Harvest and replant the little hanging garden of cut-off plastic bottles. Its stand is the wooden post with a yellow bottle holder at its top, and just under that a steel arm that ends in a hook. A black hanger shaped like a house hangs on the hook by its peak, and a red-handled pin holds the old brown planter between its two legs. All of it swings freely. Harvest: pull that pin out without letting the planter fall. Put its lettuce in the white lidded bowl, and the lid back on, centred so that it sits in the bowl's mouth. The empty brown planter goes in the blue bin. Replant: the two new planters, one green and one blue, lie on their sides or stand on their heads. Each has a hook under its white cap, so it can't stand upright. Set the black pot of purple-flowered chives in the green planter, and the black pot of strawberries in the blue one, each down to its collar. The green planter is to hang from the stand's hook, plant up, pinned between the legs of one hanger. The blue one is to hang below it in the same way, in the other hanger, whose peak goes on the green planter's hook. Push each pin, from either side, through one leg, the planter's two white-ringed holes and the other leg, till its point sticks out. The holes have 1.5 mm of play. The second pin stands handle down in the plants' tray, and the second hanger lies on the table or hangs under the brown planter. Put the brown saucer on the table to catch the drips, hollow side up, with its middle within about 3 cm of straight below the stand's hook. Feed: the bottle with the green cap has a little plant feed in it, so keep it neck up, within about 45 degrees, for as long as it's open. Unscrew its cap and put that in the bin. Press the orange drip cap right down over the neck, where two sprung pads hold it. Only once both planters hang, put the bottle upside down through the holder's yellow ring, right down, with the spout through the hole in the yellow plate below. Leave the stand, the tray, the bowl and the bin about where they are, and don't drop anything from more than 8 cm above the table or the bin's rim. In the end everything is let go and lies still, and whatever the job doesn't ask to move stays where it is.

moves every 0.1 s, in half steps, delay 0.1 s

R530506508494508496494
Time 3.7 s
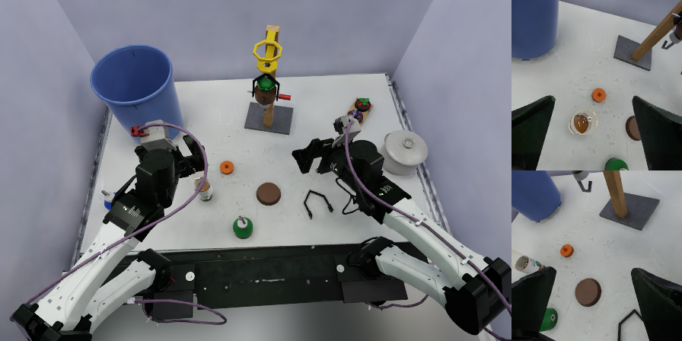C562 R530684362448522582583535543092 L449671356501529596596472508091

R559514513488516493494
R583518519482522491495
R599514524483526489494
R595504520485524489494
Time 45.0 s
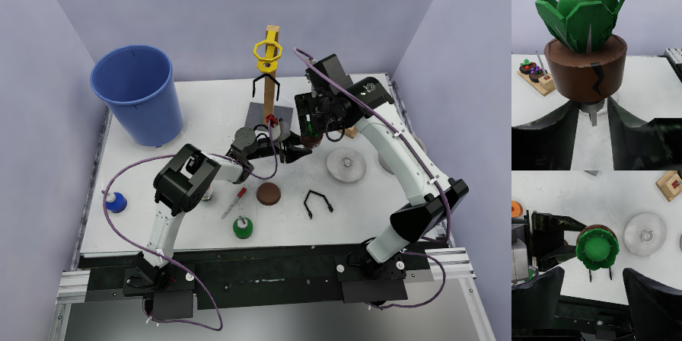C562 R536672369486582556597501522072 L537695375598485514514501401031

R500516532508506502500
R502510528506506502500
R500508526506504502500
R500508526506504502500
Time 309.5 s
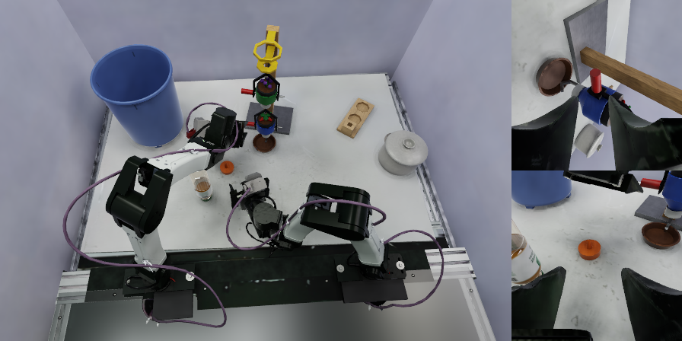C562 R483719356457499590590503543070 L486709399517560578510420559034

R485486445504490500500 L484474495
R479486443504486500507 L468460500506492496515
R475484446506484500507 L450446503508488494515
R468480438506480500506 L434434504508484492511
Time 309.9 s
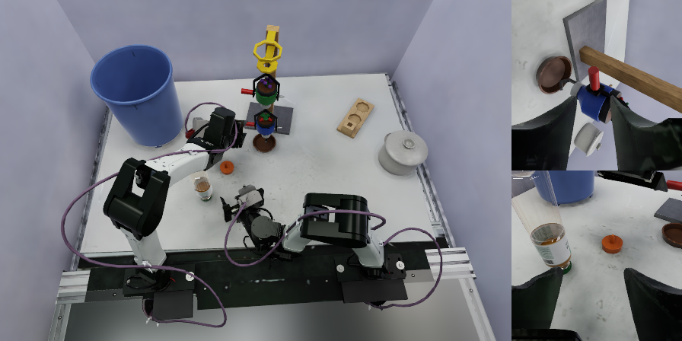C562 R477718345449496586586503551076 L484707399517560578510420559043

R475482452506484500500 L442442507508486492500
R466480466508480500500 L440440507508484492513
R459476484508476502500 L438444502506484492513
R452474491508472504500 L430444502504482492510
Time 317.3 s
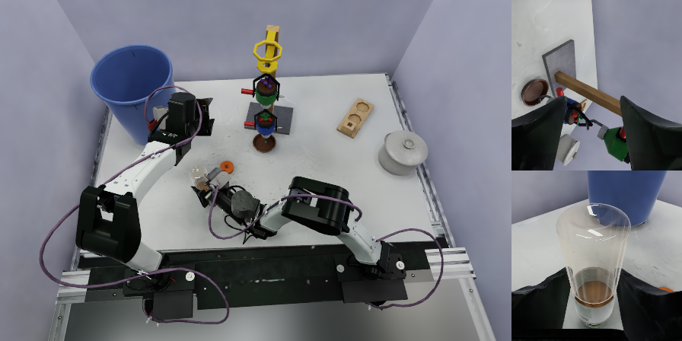C562 R450715354423491563563500577051 L460687400506553584502415553062

R504406498503500510490 L536464462508540537500
R504416498501500510490 L538456460512544539500
R520440495489502511490 L541454456512546541500
R535458490477504511490 L541456456512546541500
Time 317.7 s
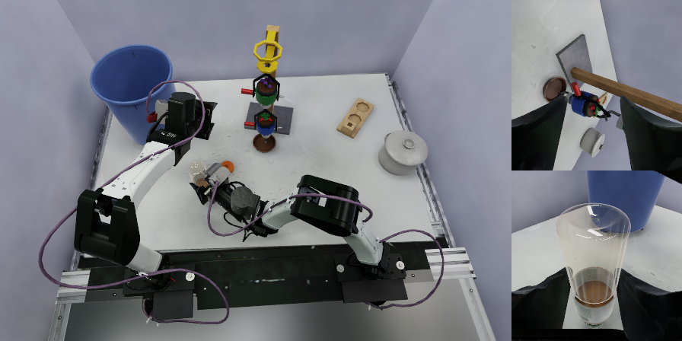C562 R450709354423490563563501577051 L462687396511555583524417551062

R551466487463506512490 L539462456512546541500
R563472486455506513490 L535464456512546541500
R567478488449508513490 L533466456512546543500
R569488492445510513490 L533466456514546543500
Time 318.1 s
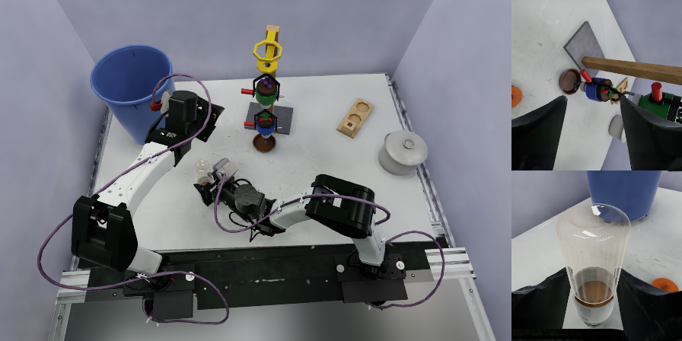C562 R455707351423499564563516576051 L466684392517555582549423542062

R565498492443510511490 L531466456514546543500
R561504489443510509490 L529468454516546541500
R557508487443508509490 L525466455516546541500
R555508485441506509490 L525466457516546541500
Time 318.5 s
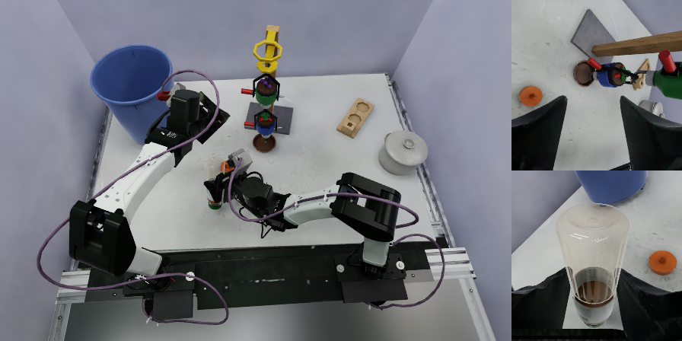C562 R463707350427512567566538565051 L469683387522556580570434527062

R553506485441506509490 L522466459516546541500
R551506485441506509490 L524468459516546541500
R549504485441506509490 L521472457516546539500
R545504485441506509490 L521472457516546539500
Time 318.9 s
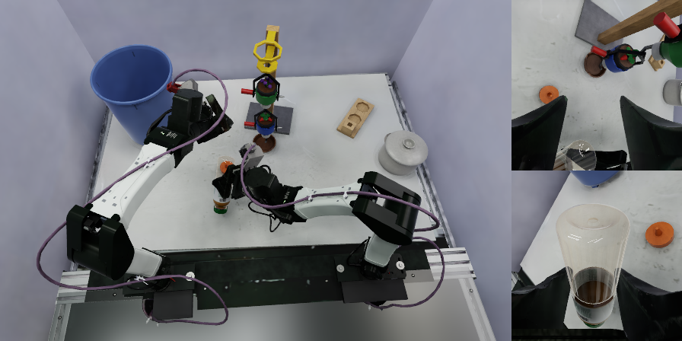C562 R470708350429529564566559546051 L471682383527558577587451506062

R541502486443504509490 L518470459518546539500
R537494486443504511490 L518468461518546539500
R529484488445504515490 L518468461518548539500
R523474489445504517490 L516470461518548537500
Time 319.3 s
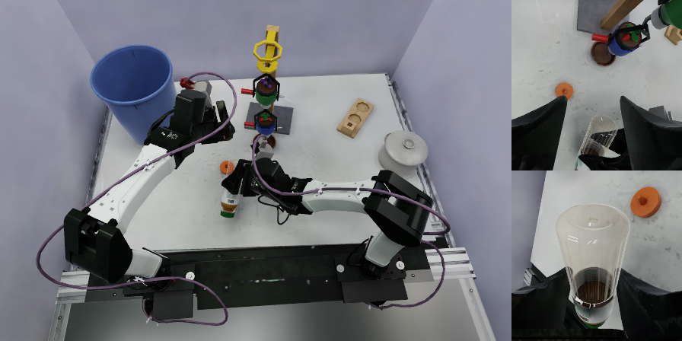C562 R476712349431545557567569527051 L472681379530560574594467489062

R519468491447504519490 L516472461518548537500
R517468491447504517490 L516474461518548537500
R517468491447504517490 L516472461518548537500
R517468489447504517490 L516470463518548537500
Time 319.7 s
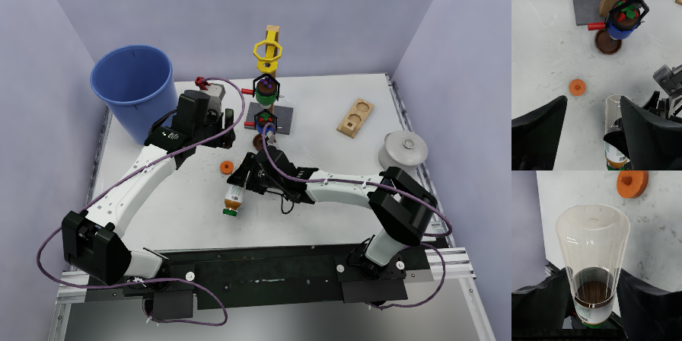C562 R479712350431555547564577504051 L473681375534562571594486468062

R515472491447502517490 L516472463518548535500
R515476491445502515490 L514472465518548535500
R513482491445502515490 L514474465518548535500
R511488489443502513490 L514474465518548535500
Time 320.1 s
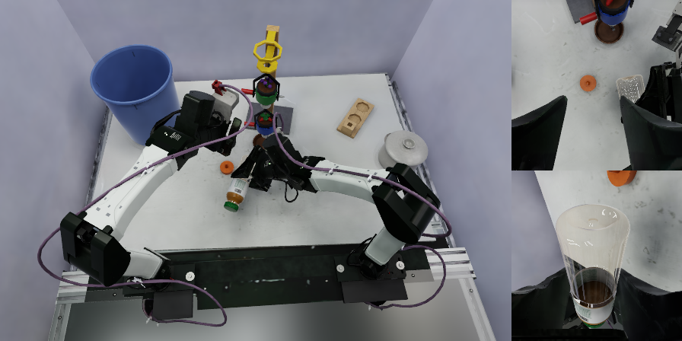C562 R481709351429561536558579481051 L474680372537565567585505448062

R513498487441500511490 L514474465518548535500
R513500485439500511490 L514474465518548533500
R513496487441500511490 L514474465518548533500
R513494487441500513490 L514476467518550533500
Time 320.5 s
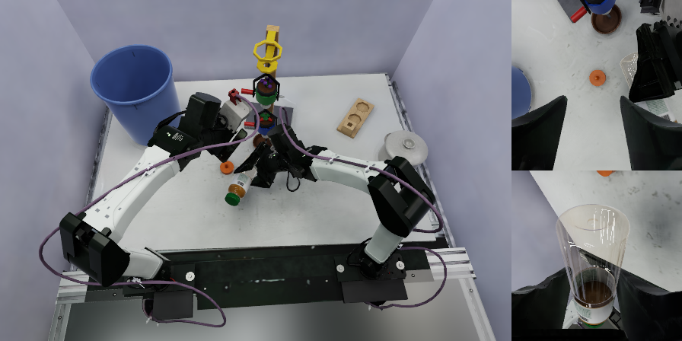C562 R483709353427565522553574458051 L475680369539568562570522432062

R513490485441500513490 L514476467518550533500
R513490485439500513490 L514476467516550533500
R513490485439500513490 L516476467516550531500
R513488485439500515490 L516478467516550531500
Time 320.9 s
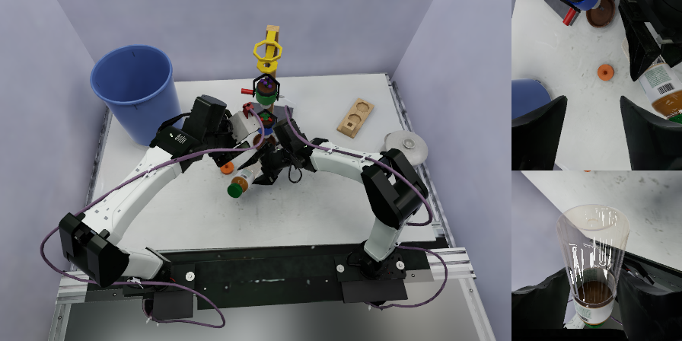C562 R485709355425565508547562438051 L477679366540571558549537421062

R515488483439500515490 L516482467514550531500
R517486481437500514490 L514484465514550533500
R517484481437500514490 L516484467514550531500
R517482481437500516490 L516486467514550533500
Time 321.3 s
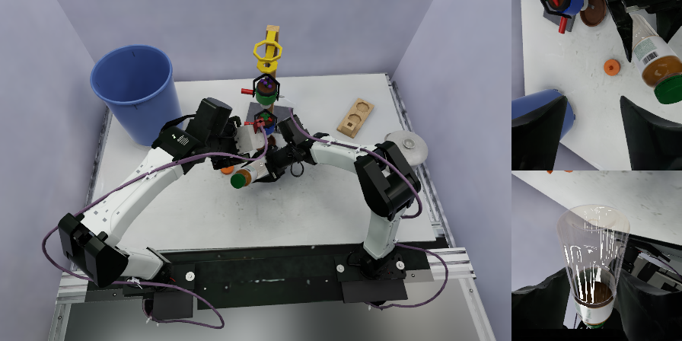C562 R488710357422562494542546422051 L479678363541574553523548415062

R519480481435500516490 L514490467512550533500
R521480481435500516490 L514490469512550533500
R515478481449498513490 L514492469512550533500
R509476478465496510490 L514496469512550533500
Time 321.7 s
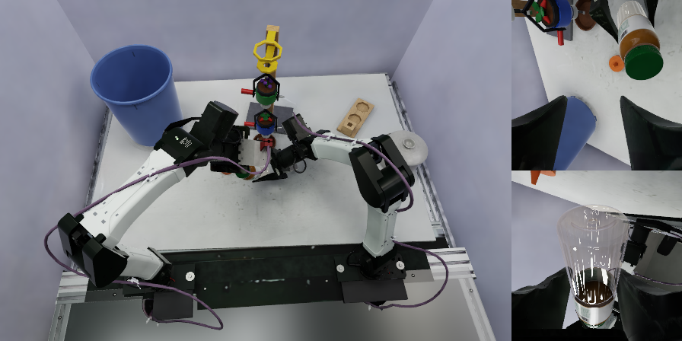C562 R490711358418555482537526411051 L481677360542577548496555416062

R503474476479494509490 L514500469512550535500
R501472478485494509490 L512502469510550535500
R503476480488494507490 L512502469510550535500
R503478480488496507490 L512502469510550535500
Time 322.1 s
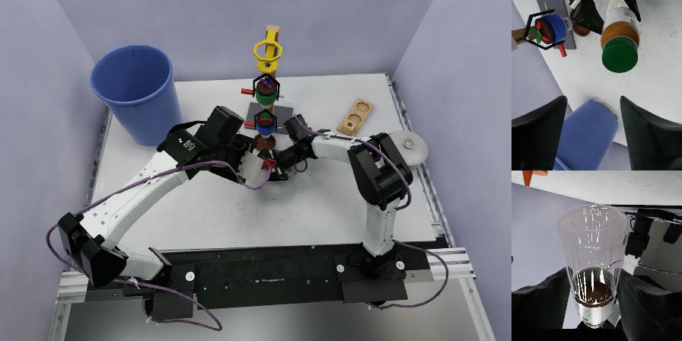C562 R491710357417552478536520409051 L483677356540581542465557425062

R503480484490496505490 L512504469510550535500
R503484488494498504490 L512504467508550535500
R502488492 L512504469508548533500
R500490496 L510506469506544530500
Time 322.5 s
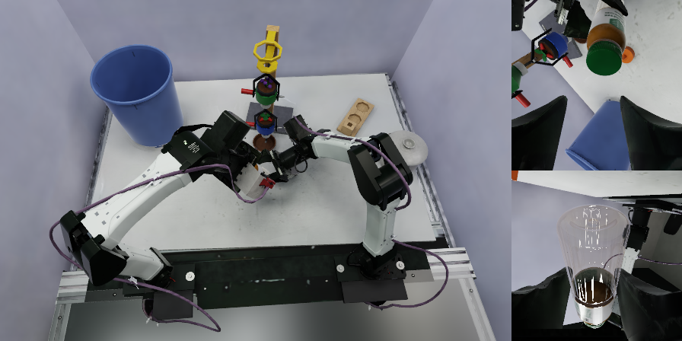C562 R491708356417549474537516409051 L485678353538584538444554437062

R500492498 L508506472504538526500
R500492500 L506506472504534526500
R500494500 L506504472505534524500
R500494500 L506506470503534524500
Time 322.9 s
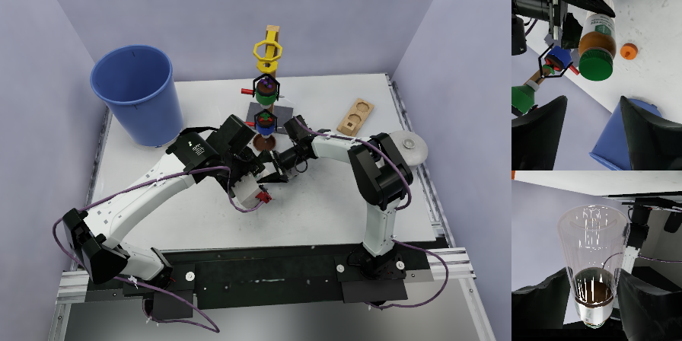C562 R491708356416548474537515409051 L486678351535587534428548451062

L503504476501526518500
L501502482499516514500
R500504500 L499502486499508510500
R500504500 L499502486498506508500
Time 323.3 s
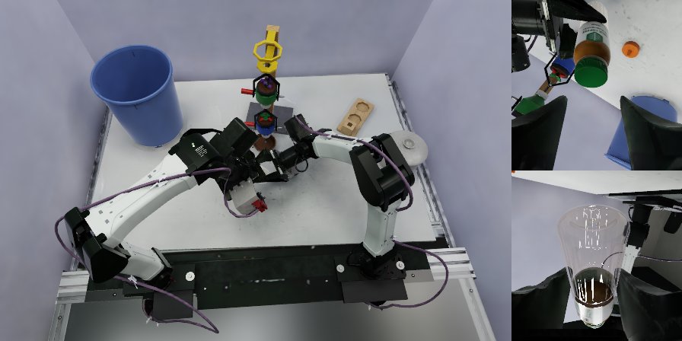C562 R491707356416548474537516409051 L487679349533589532420544460062

R500504500 L499502486498504506500
R500504500 L499502486498502504500
R500504500 L499502488
R500504500 L498500492
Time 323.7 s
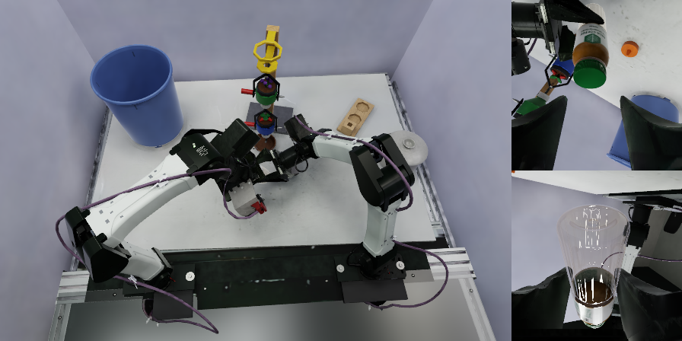C562 R491707356416548474537516409051 L487679348532590531418542462062

R500504500 L498500496
R500504500
R500504500
R500504500
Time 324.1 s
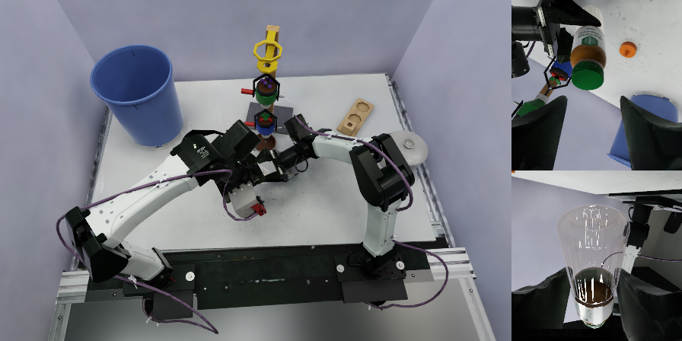C562 R491707356416548475537516409051 L487679347531590531417541462062

R500504500
R500504500 L506510508496498498500
R500504500 L509518513494498496500
R500504500 L513524517492498496500
R500504500 L513522515494498494500
R500504500 L511522515494498494500
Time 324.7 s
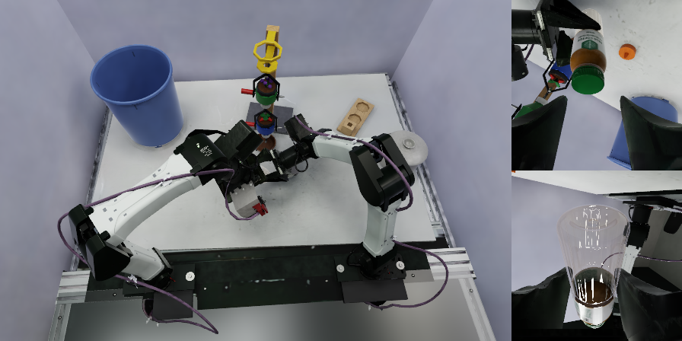C562 R491707356416548475537517409051 L488681348530591529417540461062

R500504500 L509520515496498494500
L509526513496498494500
L509532513496498496500
L507538510
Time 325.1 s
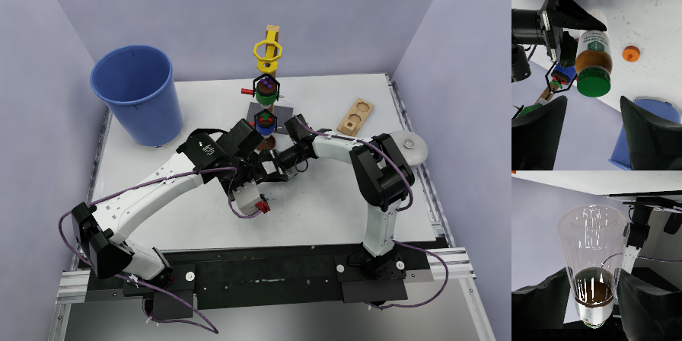C562 R491707356416549475537517409051 L490681349532590530418542461062

L505538510494498498500
L504534508494498498500
L502526508494498498500
L500524506
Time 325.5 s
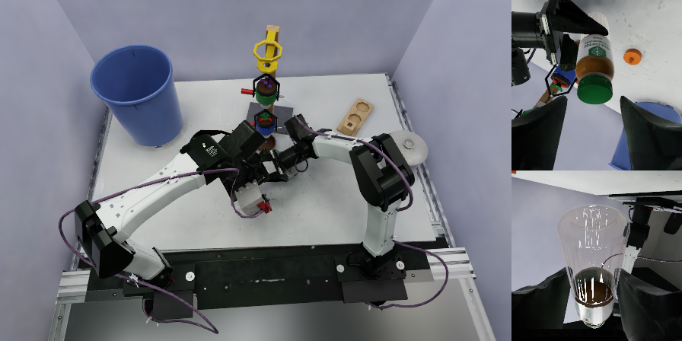C562 R491707356416549475537517409051 L491684350533590530418543461062

L498522504
L498522504
L498524504494498500500
L498520504
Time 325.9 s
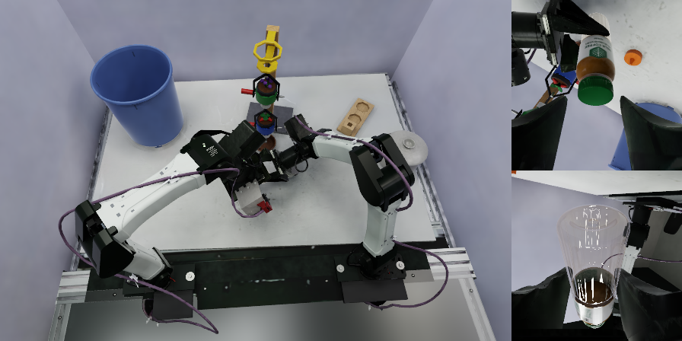C562 R491707356416549475537517409051 L491684350533590529419543461062

L500514502
L500504500
hold
hold
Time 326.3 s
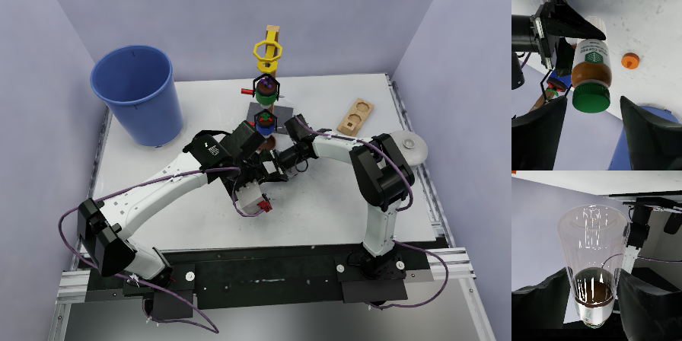C562 R491707356416549475537517409051 L491687350533590528419542459062

hold
L498498500500500500460
L498498500500500500460
L498498500500500500460
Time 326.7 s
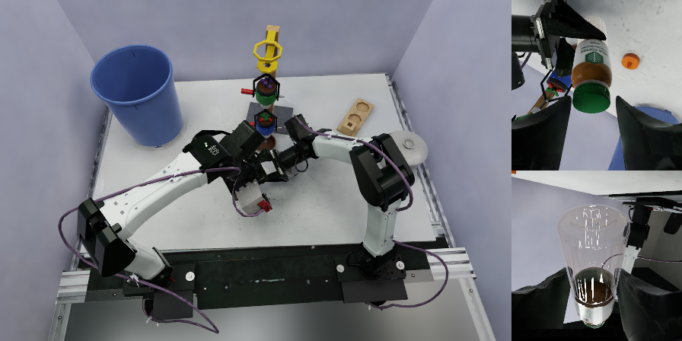C562 R491707356416549475537517409051 L491687350533590527419542459041

L500498500502500500460
L500498500502500500460
L500498500500500500460
hold
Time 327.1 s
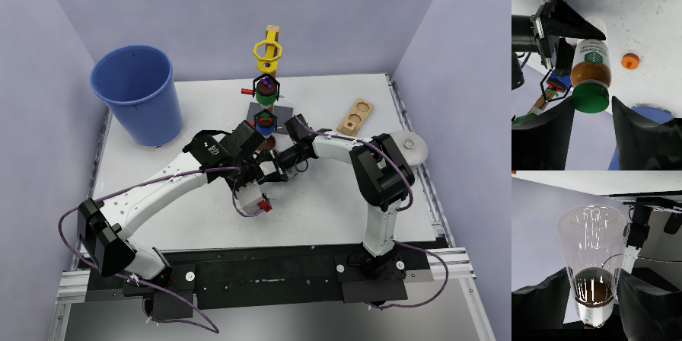C562 R491707356416549475537517409051 L491687350533590527419542459041

hold
L500498500487462489490
L500498500473424476490
L500498500460388468490
L500498500454370461490
L500498498450360459490
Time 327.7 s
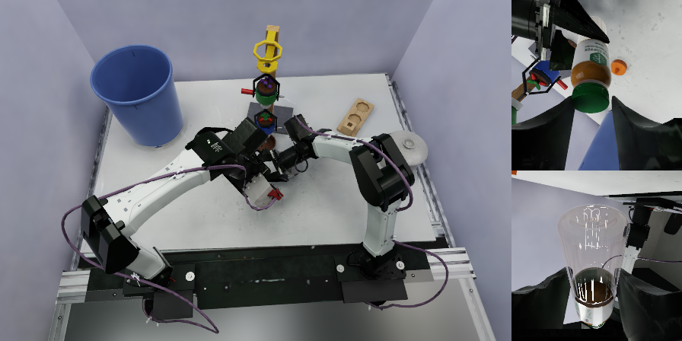C562 R491707356416549475537516409051 L491687351532590528446542427041

L498498498448356457490
L498498496448356457490
L498496496446356457490
L498496496446356459490
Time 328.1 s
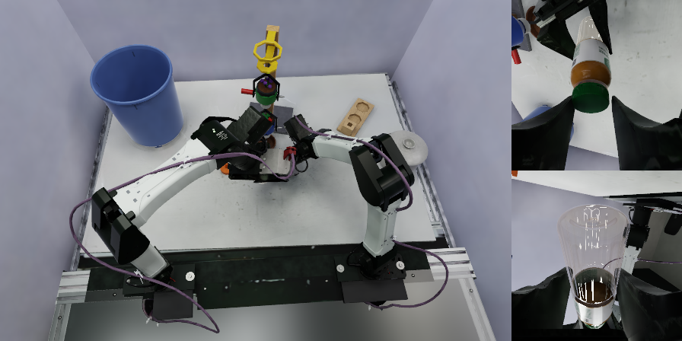C562 R491707356417549475537516408051 L490687352532590529503529404041

L498496494446356459490
L498498494446354459490
L500498494446356461490
R500494498 L502498494444356459490
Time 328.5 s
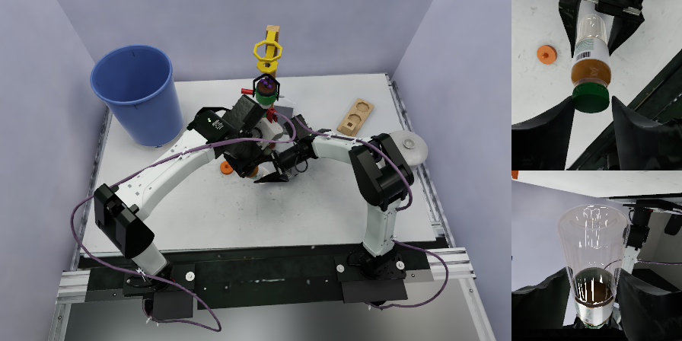C562 R491709356417550475537515408051 L489687352531590529573496432041

R500490498 L504498494444356459490
R500490498 L506500494444356459490
R500492498 L504500494446358459490
R500490500 L506500494446358457490
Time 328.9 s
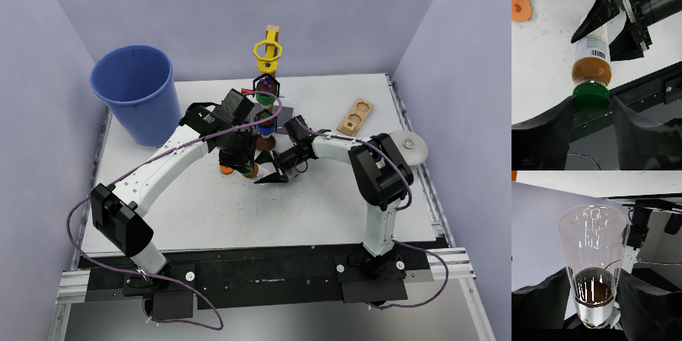C562 R491709356417550475537515408051 L489687352530591527595472487041

R500490502 L506500496446358457490
R500490502 L506498496446356457490
R498490502 L506500498446356457490
R498490502 L508500498460396468490
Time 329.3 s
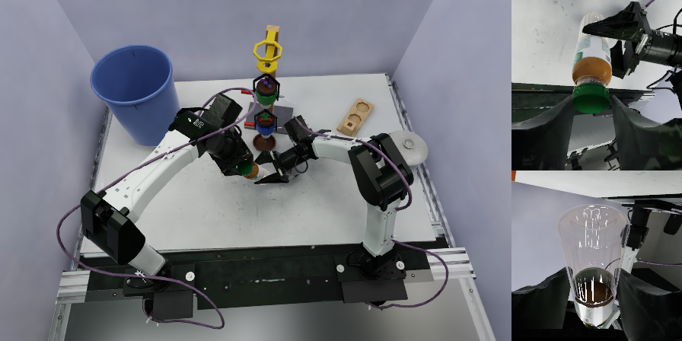C562 R492708355417549474537516409051 L488688351530592526573460555041

R500494504 L504494498475434481490
R500494504 L502492498489468489490
R500494504 L502494498494484494490
R500496504 L496478494498492496490
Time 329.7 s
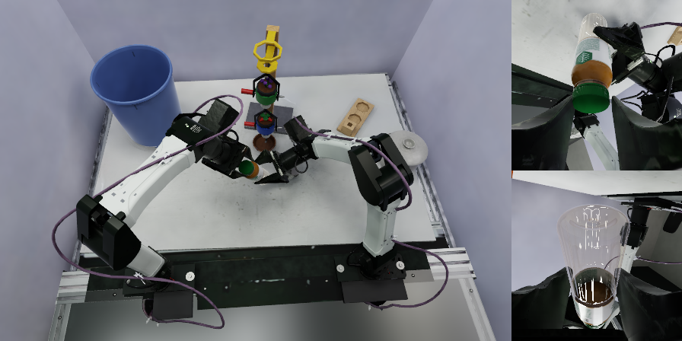C562 R492708355416548474538516409051 L489688350530592525546463581041

R500496504 L491464489
R500496504 L493464490
R500496504 L493466490
R500498504 L494472492
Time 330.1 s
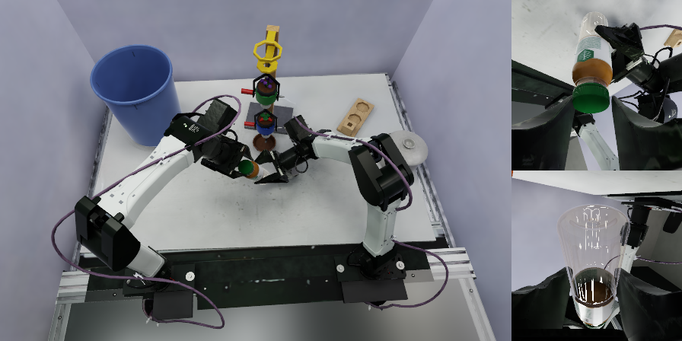C562 R492708355416548474538516409051 L489687350531592524542464583041

L494478494
L494480494
R500502504 L494480494
L494482494
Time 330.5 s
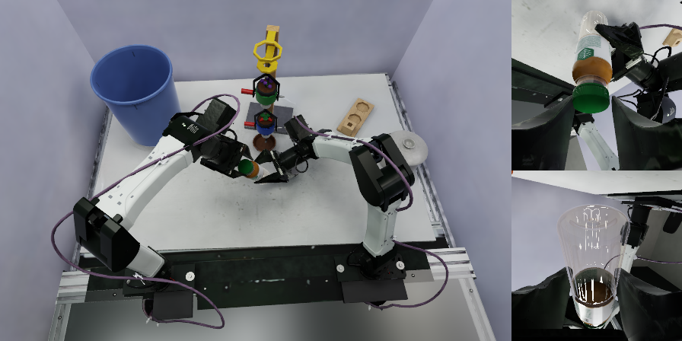C562 R492707355416548474538517409051 L488685350531592525542464583041

L496488496
L500494498
R500504500
R500504500 L502500504
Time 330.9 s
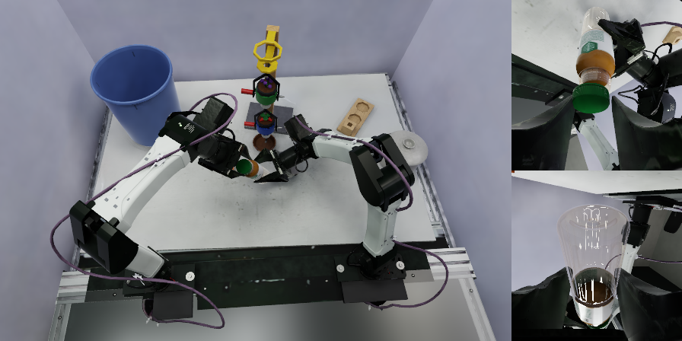C562 R491707356416548474537516409051 L488683348531592524542464583041

R500504500 L502500504
R500504500 L502500504
R500504500 L502500504
R500504500 L502500504
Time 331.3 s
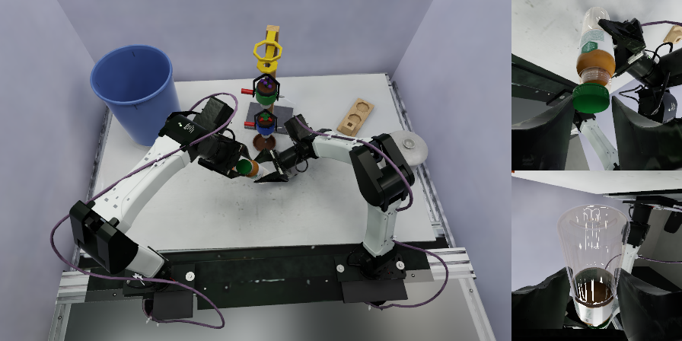C562 R491707356416548474537516409051 L488683348531592524543464583041

R500504500 L504500504
L504500504
L504500504
L504500504
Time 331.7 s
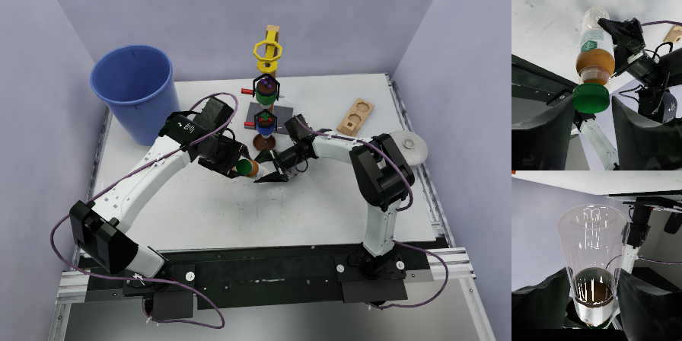C562 R491707356416549475537516409051 L488683349531592525543463583041

L502502502
hold
hold
hold
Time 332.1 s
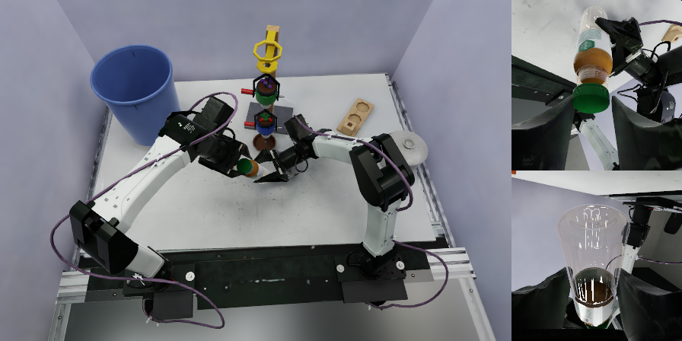C562 R491707356416549475537516409051 L488683349532591525542463582041

hold
L494488496
L489472489
L482466493500500502490
L476470495502500504490
L449462515509502511490
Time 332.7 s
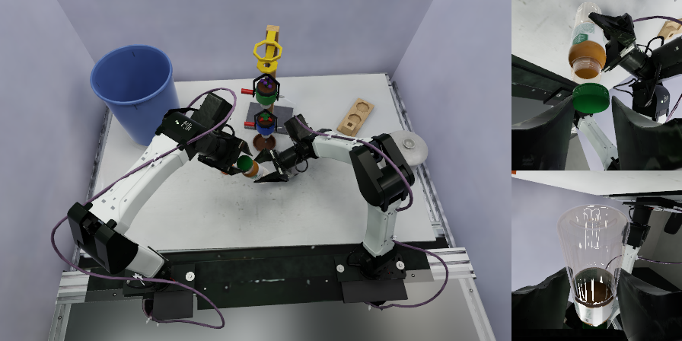C562 R491707356416549475537516409051 L488678349533590527542460581041

L424450536517504517490
L400432558525506521490
L388432568528508528490
L394456562522508531490
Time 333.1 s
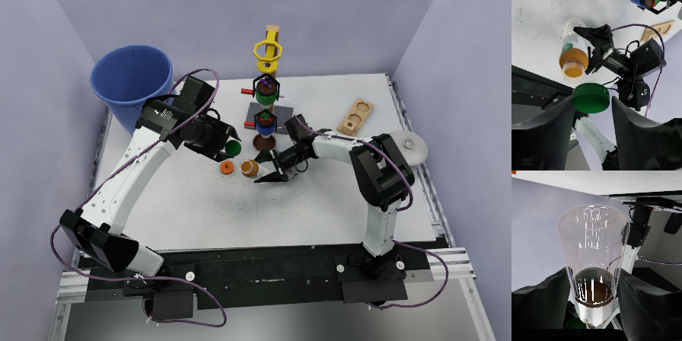C562 R491707356416549475537516409051 L479667357531587538543452576041

L407476553518510533490
L417486545514510533490
L440494529508508527490
L438492534508506527490
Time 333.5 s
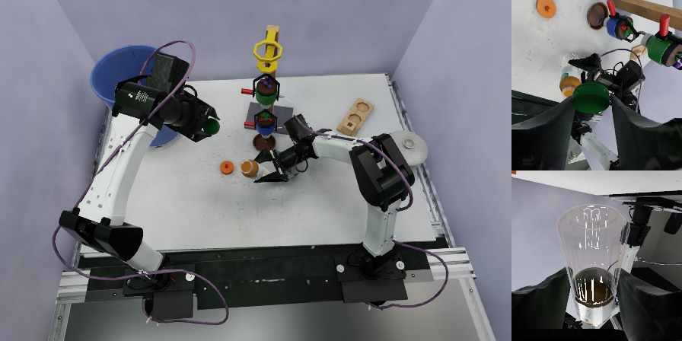C562 R491707356416549475537516409051 L466660366522584549550447569041

L434490540510504527490
L423484554514504529490
L435492542511502525490
L437494542511502525490
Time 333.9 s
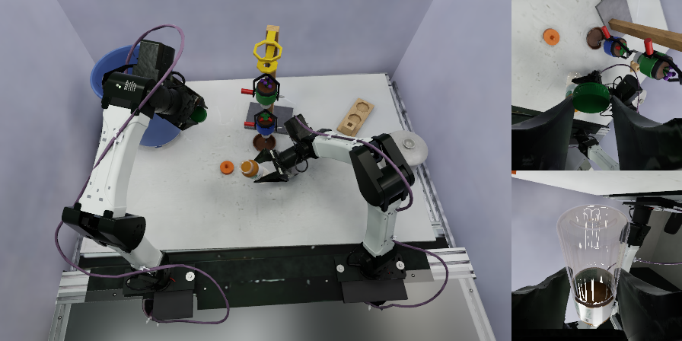C562 R491707356416549475537516409051 L456655374513582556557447563041

L435494546510502527490
L424488560514502529490
L435494550511500525490
L433498550510500529490
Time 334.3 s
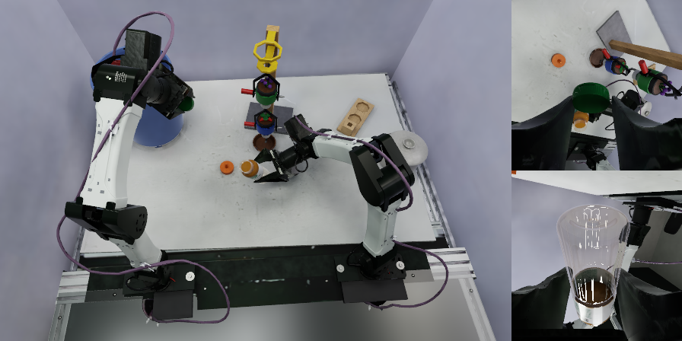C562 R491707356416549475537516409051 L449653380507579561562449560041

L433496556512500529490
L422490570518498533490
L432494560514496527490
L432498560514496529490
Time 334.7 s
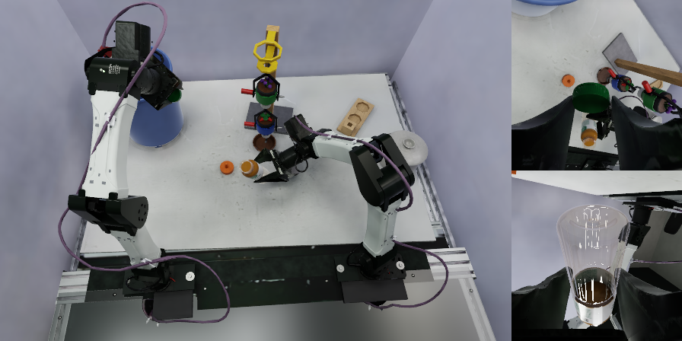C562 R491707356416549475537516409051 L441653387498576565567453557041

L432498564516496533490
L420496575518496537490
L432496562514494529490
L430502564514494531490
